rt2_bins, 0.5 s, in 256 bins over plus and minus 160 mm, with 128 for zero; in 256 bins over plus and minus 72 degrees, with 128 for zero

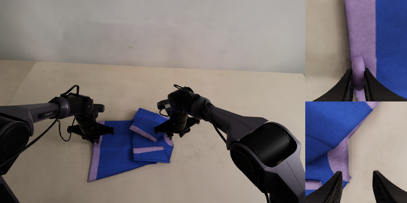R 332 -77 44, -4 -1 -100, 32 -95 0, 35. L 303 231 21, -6 2 -100, 3 -100 -2, 12. Camera 9 -12 708, 58 4 -81, 7 -100 0

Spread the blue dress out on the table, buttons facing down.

0 129 136 125 128 128 128 179 128 128 128 128 128 128 255
